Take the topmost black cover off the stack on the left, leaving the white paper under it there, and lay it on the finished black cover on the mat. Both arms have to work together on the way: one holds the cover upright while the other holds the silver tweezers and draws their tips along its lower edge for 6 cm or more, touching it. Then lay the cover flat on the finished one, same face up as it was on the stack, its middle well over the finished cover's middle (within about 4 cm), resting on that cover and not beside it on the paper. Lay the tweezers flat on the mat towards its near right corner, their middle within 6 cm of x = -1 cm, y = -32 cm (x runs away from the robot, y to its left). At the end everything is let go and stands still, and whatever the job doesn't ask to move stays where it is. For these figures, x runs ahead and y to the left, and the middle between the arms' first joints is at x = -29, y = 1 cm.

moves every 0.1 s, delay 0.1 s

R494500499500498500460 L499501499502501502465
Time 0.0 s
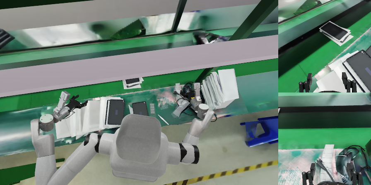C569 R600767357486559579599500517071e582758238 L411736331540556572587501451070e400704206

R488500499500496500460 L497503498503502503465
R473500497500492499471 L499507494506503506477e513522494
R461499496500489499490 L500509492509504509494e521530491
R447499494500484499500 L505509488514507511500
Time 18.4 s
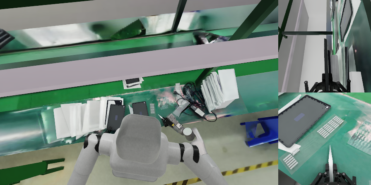C569 R558803308444562554569499572008e613723205 L455783289557493582505600505006e422718196

R500498499 L500497500
R500495500 L500492500
R499487501499499500492 L500481504500500498494
R498479503500498501492 L501471507500500496494
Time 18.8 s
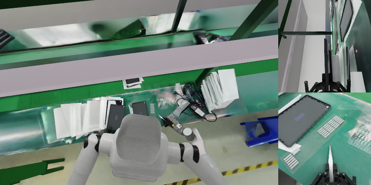C569 R557800308444563554569500573008e614722205 L456778290557494582506600503006e421715195

R496471509501496501492 L502460516500501494494
R494467512501496500492 L504453524499502491494
R491459520502494500492 L508450532499502487494
R488456523502492501492 L512452535499503484494
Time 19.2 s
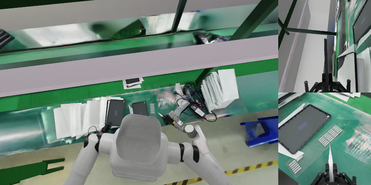C569 R555787312439563549564501577008e617721210 L458762300557489582522598498006e419712194

R487454531503491501492 L518457535498504480494
R485453534503491501492e509513537 L522460535498504478494
R484451535504491501492e508515542 L528464531498504476494e500525509
R483450536504491502492 L531467528498504475494e501529511
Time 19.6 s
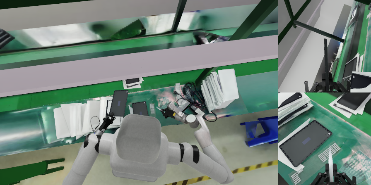C569 R550773322433561543555502583008e621724221 L466749312556479580547588490006e417717197

R483450534504490501492 L531468528498503474494
R484449534504491501492 L532468528497503473494
R484447532504491501492 L532468527497504473494
R483447531504490502492 L532468526498504474494
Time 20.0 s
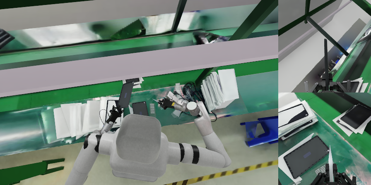C569 R544756333427560533543503590008e623727241 L478739323548466581576563481006e419729203

R481447529504490502492 L532468527498504474494
R480448528504491502492 L531467527497504473494
R478453525504492501492 L530467527497503473494
R477459522504493501492 L529467527497503473494
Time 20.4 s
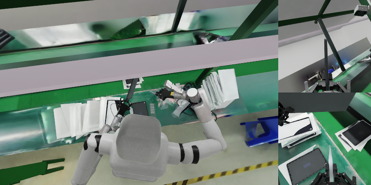C569 R535737344422557524530501595008e621727263 L493727334537456582593525472006e428745213

R475467517503495502492 L525472523498503477494
R475473514502496501492 L521476519499502481494
R478481509501496501492 L514484513499501487494
R481485507502498501492e495490519 L509488508499501491494
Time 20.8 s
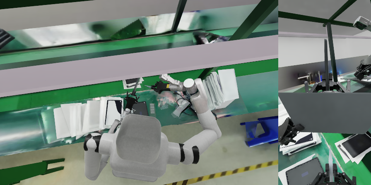C569 R527728349420556521525500597008e617726274 L500720340529451582595504469006e436753219

R487492504e500490511 L503493505499500495494e495506512
R493495502 L500495502e488505512
R498497501 L500497500
R499497500 L499498500
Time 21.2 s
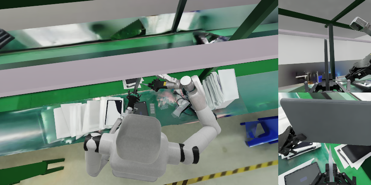C569 R524727350420556521525499597008e616724278 L501719342528451583595500468006e437755223

R499498500 L498498500
R499498500 L498498500
L499498500
hold
hold
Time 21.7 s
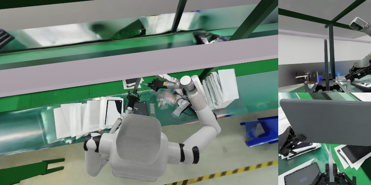C569 R523726350420556521525499597008e616724278 L501718342527451583595499469006e436755223

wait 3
R499500497
R499501495
R499501495
R498501499
R496500501e501495503
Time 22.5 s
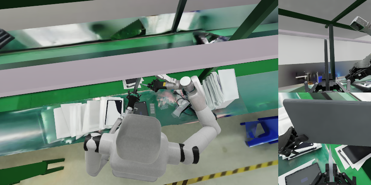C569 R523726349420555521525499597008e616724278 L501718342527451583595499469006e436755223

R494500501e501495504
R495501502
R495501502
R494501502
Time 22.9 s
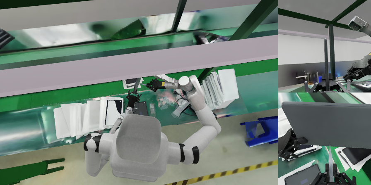C569 R520726350420555521525499597008e616723279 L501718342526451583595499470006e436755223

R500500500
R500500500 L502500499
L502500499
hold
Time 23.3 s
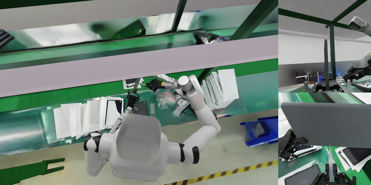C569 R520726350420556521525499597008e616723280 L501718342526451583595499469006e436755223

R501500508
R503500515
R505501521
R506500522 L502500499
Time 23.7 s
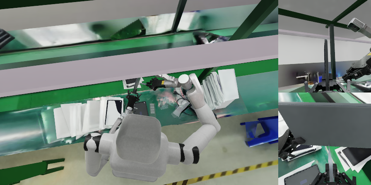C569 R522726355419555520524500597009e615721282 L501718342526451583595499469006e436755223

R505500521
R505500521
R505500521
R506500521
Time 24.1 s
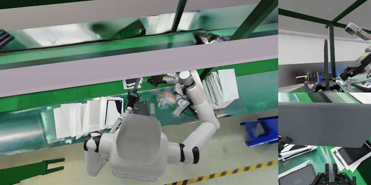C569 R523727361419555520524500597009e614719285 L501718342527451583595499469007e436755223

R505500521
R505500521e498488510
R503499513e501489506
R505499513
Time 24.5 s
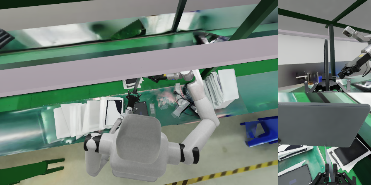C569 R525727367419555520524500597010e613717289 L501718342527451583595499469007e436755223

R504499514
R503500513
R501500508
R502500507
